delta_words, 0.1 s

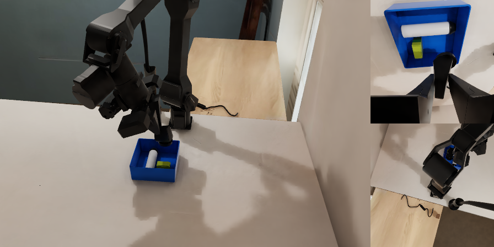R -64 467 651, 42 91 2, 12 -8 99, 14. Camera 581, 0 57 82, 100 0 0

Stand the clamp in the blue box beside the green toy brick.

R right 2 down 4 near 1 tipaway 1 ccw 1 tipright 1 close 14
